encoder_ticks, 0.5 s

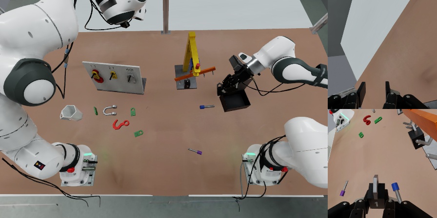R joints -83 80 92 -147 -42 120 -23, 335 -288 189, -31 62 -72, 87 -13 -48, 27. L joints -32 25 -2 -85 51 112 -6, 704 284 347, 51 50 -70, -51 -49 -71, 38. Camera -53 19 935, 36 1 -93, -1 -100 -1
1098,2956,3097,372,1566,3418,1789,27,1688,2333,2031,1086,2623,3326,1980,38

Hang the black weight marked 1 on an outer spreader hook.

1202,2970,3077,509,1603,3391,1697,0,1688,2333,2031,1086,2623,3326,1980,37
